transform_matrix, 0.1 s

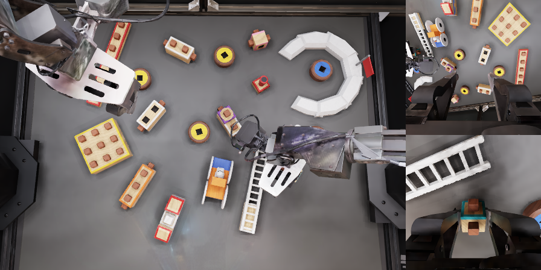R 21 -197 22, -14 -22 -97, 83 -55 1, 31. L 123 133 260, -4 -22 -97, 39 90 -22, 49. Camera 3 0 712, 14 0 -99, 0 -100 0
right matrix: 0.536 0.833 -0.136 0.021 0.805 -0.553 -0.217 -0.197 -0.256 0.007 -0.967 0.022; gripper: 0.031
left matrix: -0.921 0.387 -0.039 0.123 0.386 0.896 -0.222 0.133 -0.051 -0.219 -0.974 0.260; gripper: 0.049

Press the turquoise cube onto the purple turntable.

right matrix: 0.536 0.833 -0.136 0.022 0.805 -0.553 -0.215 -0.196 -0.254 0.006 -0.967 0.029; gripper: 0.000
left matrix: -0.921 0.387 -0.039 0.123 0.386 0.895 -0.223 0.133 -0.051 -0.220 -0.974 0.260; gripper: 0.050
